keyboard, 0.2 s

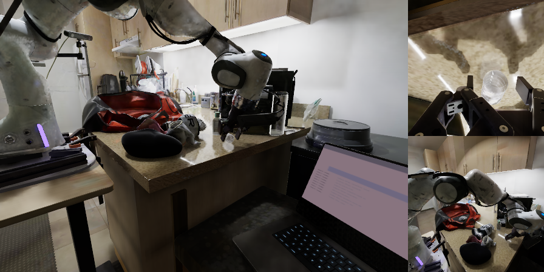R 107 225 789, -19 87 46, -92 0 -39, 62. Camera 247, 0 27 96, 100 0 0

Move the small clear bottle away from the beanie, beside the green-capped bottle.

> d2 r14 s5 x1
